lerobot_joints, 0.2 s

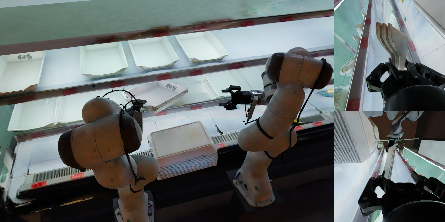R joints -9 -6 -28 -154 68 79 -58, 355 -253 312, 21 98 2, 6 -3 100, 88. L joints -15 -35 15 -172 -117 133 54, 414 165 303, 67 -72 -18, -15 10 -98, 46. Camera -560 295 1135, 72 -19 -67, -26 -97 0
{"right_j1.pos": -9.1, "right_j2.pos": -5.8, "right_j3.pos": -28.2, "right_j4.pos": -154.2, "right_j5.pos": 67.7, "right_j6.pos": 78.8, "right_j7.pos": -57.9, "right_grip.pos": 100, "left_j1.pos": -14.7, "left_j2.pos": -35.4, "left_j3.pos": 15.0, "left_j4.pos": -172.2, "left_j5.pos": -116.5, "left_j6.pos": 133.0, "left_j7.pos": 53.8, "left_grip.pos": 51}

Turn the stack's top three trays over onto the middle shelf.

{"right_j1.pos": -11.8, "right_j2.pos": 1.1, "right_j3.pos": -31.3, "right_j4.pos": -148.3, "right_j5.pos": 59.8, "right_j6.pos": 72.2, "right_j7.pos": -62.0, "right_grip.pos": 100, "left_j1.pos": -16.7, "left_j2.pos": -44.5, "left_j3.pos": 6.6, "left_j4.pos": -172.9, "left_j5.pos": -129.2, "left_j6.pos": 142.8, "left_j7.pos": 53.9, "left_grip.pos": 3}
